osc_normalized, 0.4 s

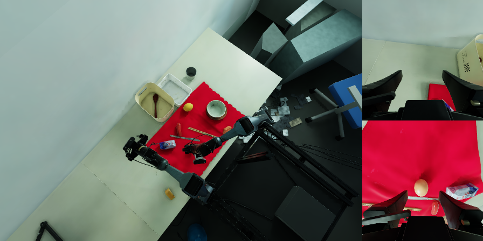R 230 142 68, 26 4 -96, 67 71 21, 76. L 505 363 202, 66 9 -74, 13 -99 0, 99. Camera 195 311 1376, 16 -20 -97, -77 -64 1

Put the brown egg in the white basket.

[0.027, -0.010, -0.171, -0.028, 0.021, -0.008, -0.53, 0.000, 0.000, 0.000, 0.000, 0.000, 0.000, -1.00]
